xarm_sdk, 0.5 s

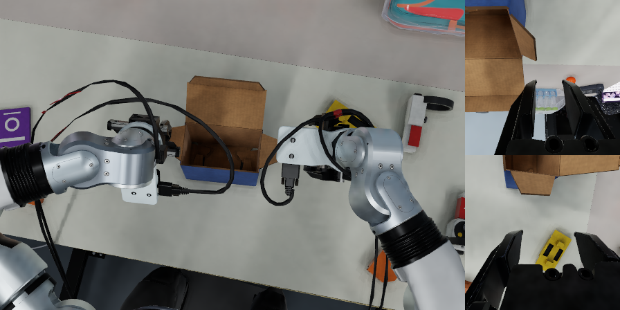R 342 -79 156, 22 35 -91, 94 19 30, 56. L 301 148 172, 51 11 -85, -18 98 2, 26. Camera 115 -26 899, 24 7 -97, 28 -96 0
right.set_servo_cartesian([342.4, -78.9, 156.0, 162.1, -16.4, 106.9])
right.set_gripper_position(587)
left.set_servo_cartesian([301.4, 147.8, 172.2, 178.8, 31.3, -170.1])
left.set_gripper_position(270)

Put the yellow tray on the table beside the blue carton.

right.set_servo_cartesian([365.3, -102.6, 134.7, 163.4, 1.9, 122.2])
right.set_gripper_position(830)
left.set_servo_cartesian([301.4, 147.8, 172.1, 178.8, 31.3, -170.0])
left.set_gripper_position(268)
